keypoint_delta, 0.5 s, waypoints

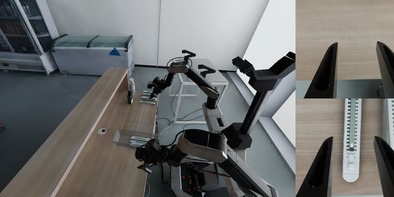R 27 781 1000, -63 77 9, 16 1 99, 34. L -42 728 340, -70 70 12, 17 0 99, 33. Camera 864, 0 62 78, 100 0 0

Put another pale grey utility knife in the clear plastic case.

R503565498494498505500496513 L500500500501500505499500496
